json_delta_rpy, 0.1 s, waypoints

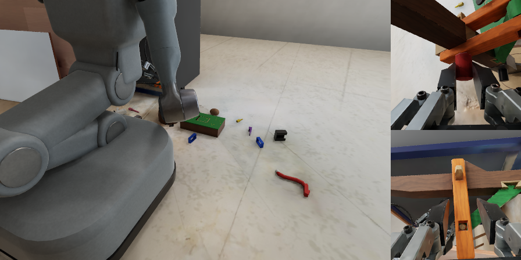R 367 -18 256, 78 62 3, 1 3 -100, 33. L 413 42 264, 40 -73 -55, -74 10 -67, 17. Camera -670 -640 755, 76 33 -56, 40 -92 0

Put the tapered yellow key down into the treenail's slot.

{"right": {"position": {"x": -13.4, "y": -32.9, "z": 5.2}, "rotation": {"roll": -4.9, "pitch": -4.4, "yaw": 4.5}, "grip": 0.62}, "left": {"position": {"x": -0.4, "y": 0.3, "z": -0.6}, "rotation": {"roll": 0.0, "pitch": -0.2, "yaw": 0.1}, "grip": 0.00}}
